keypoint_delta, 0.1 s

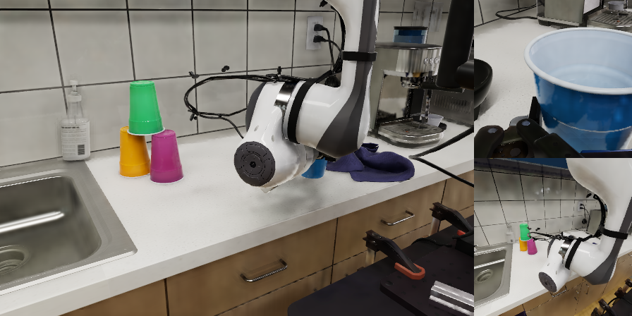R 177 277 812, 45 21 87, 89 -1 -46, 75. Camera 385, 0 35 94, 100 0 0

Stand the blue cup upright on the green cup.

R437437512487501501491502510
